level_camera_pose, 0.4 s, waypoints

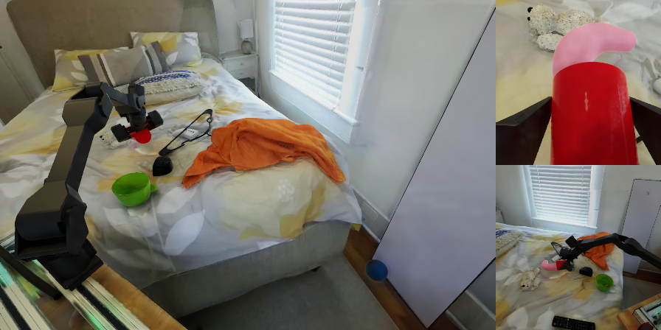R -490 441 895, -42 71 56, 76 -5 64, 71. Camera 535, -5 58 81, 100 8 0
R377610474458571556576495564071

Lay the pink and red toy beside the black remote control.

R377600474457571556576495564030
